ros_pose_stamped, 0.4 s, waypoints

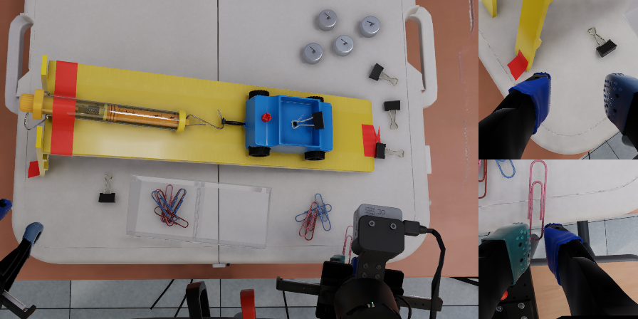R 175 -146 36, 34 -3 -94, -12 -99 -2, 9. L 222 217 94, 61 -41 -68, -56 -83 0, 37. Camera 204 -35 638, 16 3 -99, 1 -100 -2
right_pose: {position: {x: 0.1753, y: -0.1458, z: 0.0357}, orientation: {x: 0.983, y: -0.059, z: 0.174, w: 0.003}}
right_gripper: {position: 0.0086}
left_pose: {position: {x: 0.2216, y: 0.2174, z: 0.0935}, orientation: {x: 0.876, y: -0.269, z: 0.384, w: 0.116}}
left_gripper: {position: 0.0366}

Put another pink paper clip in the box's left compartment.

right_pose: {position: {x: 0.1791, y: -0.1449, z: 0.0810}, orientation: {x: 0.986, y: 0.038, z: 0.161, w: -0.002}}
right_gripper: {position: 0.0061}
left_pose: {position: {x: 0.2215, y: 0.2173, z: 0.0935}, orientation: {x: 0.876, y: -0.269, z: 0.384, w: 0.116}}
left_gripper: {position: 0.0367}
